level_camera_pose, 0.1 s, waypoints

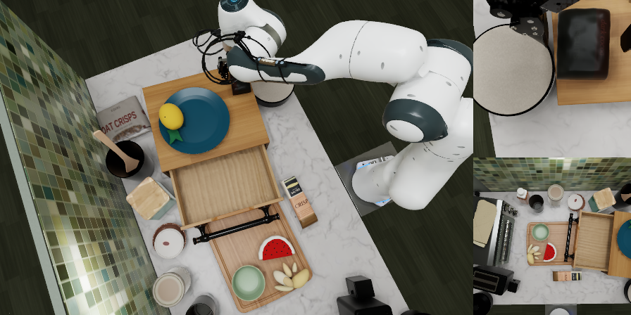R 17 968 521, 2 100 -2, -98 2 -19, 89. Camera 1127, 1 97 23, 100 -1 0
R504742380502600498402502481089

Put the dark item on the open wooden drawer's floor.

R504745380500600500402500481089
